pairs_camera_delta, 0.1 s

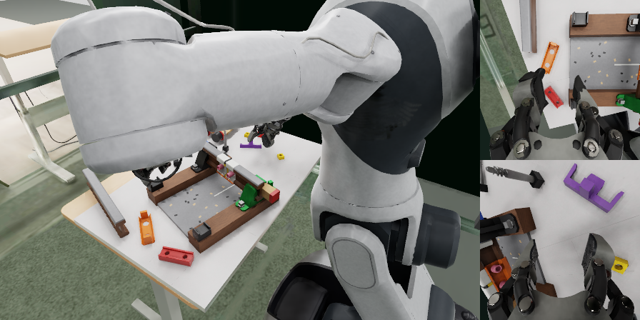R 62 -68 1141, -54 62 57, 79 13 60, 68. L -217 32 762, -34 47 82, 75 -39 54, 37. Camera 698, 0 -80 -60

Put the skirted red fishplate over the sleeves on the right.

R: position x=+2 y=-14 z=+18 rotation rx=-0.5 ry=+9.1 rz=+1.2 grip=+1 | L: position x=+0 y=+0 z=+0 grip=+1
